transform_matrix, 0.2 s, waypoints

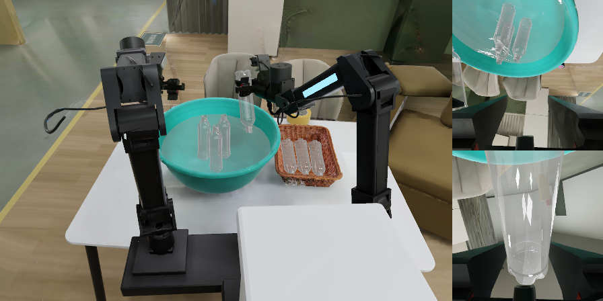R 494 15 376, 84 51 -16, -48 86 18, 49. L 385 260 388, 68 -28 -68, 28 95 -11, 55. Camera -466 128 847, 78 -5 -62, -5 -100 1
right matrix: -0.232 -0.484 0.843 0.494 0.076 0.856 0.512 0.015 -0.970 0.183 -0.162 0.376; gripper: 0.049
left matrix: -0.681 0.284 0.676 0.385 0.122 0.953 -0.278 0.260 -0.723 -0.107 -0.683 0.388; gripper: 0.055

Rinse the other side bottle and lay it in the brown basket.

right matrix: -0.228 -0.493 0.840 0.494 0.075 0.851 0.520 0.016 -0.971 0.181 -0.157 0.379; gripper: 0.008
left matrix: -0.681 0.282 0.676 0.384 0.120 0.953 -0.277 0.260 -0.722 -0.107 -0.683 0.388; gripper: 0.056
